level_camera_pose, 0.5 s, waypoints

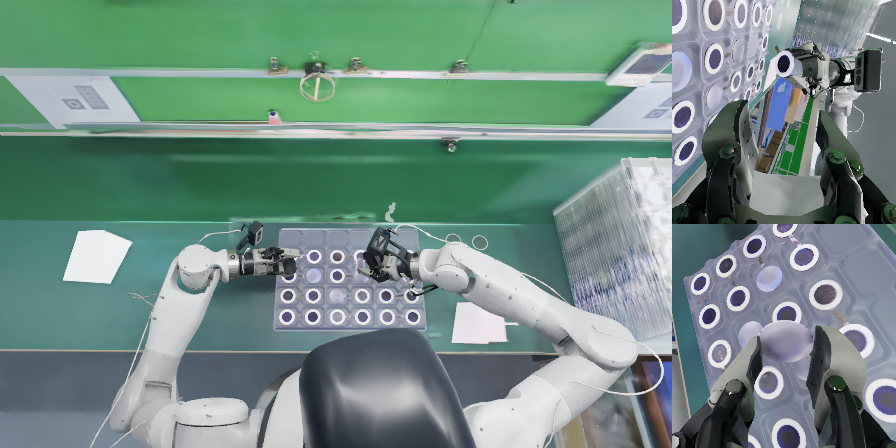R 77 1001 317, -82 54 19, 40 30 87, 35. L -100 965 323, 94 27 20, 22 -94 25, 48. Camera 1108, 0 92 40, 100 0 0
R519750329418554519540530587035 L475741331594527520522406525048

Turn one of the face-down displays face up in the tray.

R513748330405528513521528594025 L491746330600505504505402518046
